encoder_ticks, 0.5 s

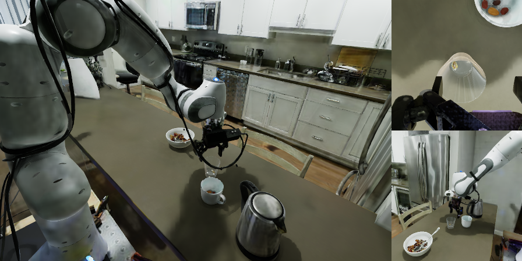R joints 4 6 -10 -133 3 143 -73, 528 -51 120, 5 -1 -100, -91 40 -5, 87. Camera -9 -469 641, 63 60 -49, 70 -71 3
2096,2119,1937,532,2079,3672,1218,87

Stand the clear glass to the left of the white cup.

2100,2190,1946,609,2097,3633,1235,88
